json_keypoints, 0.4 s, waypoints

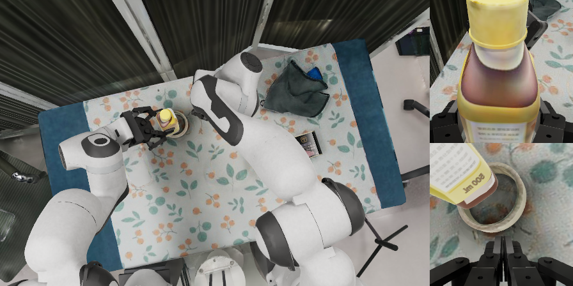R 576 16 82, -19 50 -84, 93 -18 -32, 2. L 542 113 147, 29 -78 -55, -94 -35 1, 53. Camera 353 -18 1321, 9 -1 -100, -11 -99 0
{"right": {"points": [598.9, -44.3, 183.1, 565.6, 17.8, 85.3, 585.6, 13.9, 78.4]}, "left": {"points": [507.4, 207.4, 213.6, 507.6, 100.5, 147.9, 576.0, 126.3, 147.0]}}

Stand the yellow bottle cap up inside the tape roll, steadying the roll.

{"right": {"points": [601.7, -44.6, 186.5, 569.4, 22.0, 91.5, 588.0, 18.7, 85.0]}, "left": {"points": [515.3, 202.0, 213.5, 533.7, 98.1, 153.9, 565.3, 109.1, 154.0]}}
